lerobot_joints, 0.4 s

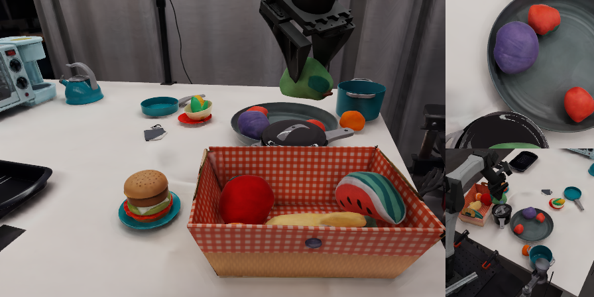R joints 15 123 118 -71 27 48, 440 64 199, 33 -39 -86, -62 -78 11, 46. Camera 379 531 318, 37 -80 -48, -92 -39 -5
{"j1.pos": 14.5, "j2.pos": 122.7, "j3.pos": 117.8, "j4.pos": -70.9, "j5.pos": 27.1, "j6.pos": 48.1, "grip.pos": 62}

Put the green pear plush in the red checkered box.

{"j1.pos": 22.1, "j2.pos": 113.9, "j3.pos": 106.3, "j4.pos": -58.7, "j5.pos": 24.2, "j6.pos": 40.9, "grip.pos": 2}
